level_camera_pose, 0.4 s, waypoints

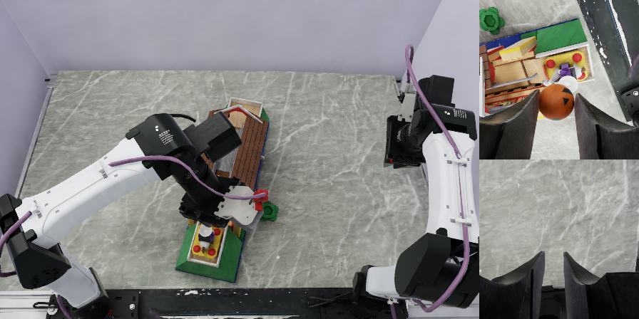R 365 756 467, 5 91 42, 99 0 -13, 19. L -27 721 313, 42 89 -20, -46 1 -89, 36. Camera 974, 3 85 52, 100 -3 0
R591689367505591542599500487019 L493680328542589480454501411036

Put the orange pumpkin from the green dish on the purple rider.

R591689367505591542599500487020 L490686328538590478453499412000
